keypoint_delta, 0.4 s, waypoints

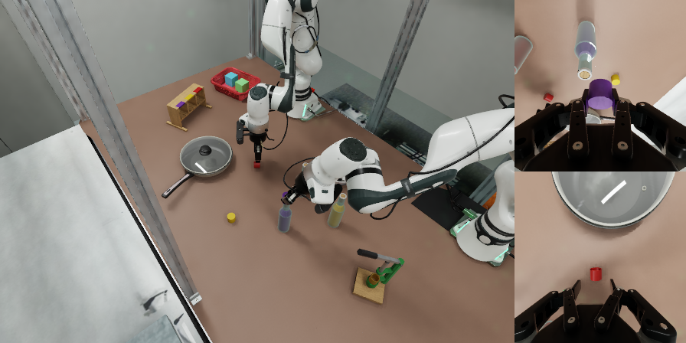R 3 1025 970, -1 100 -1, -2 1 100, 66. L 104 848 609, -39 89 22, -60 -6 -80, 34. Camera 1100, 0 76 65, 100 0 0

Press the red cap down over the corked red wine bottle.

R500500500500500505500500496 L509514514518496547477489492
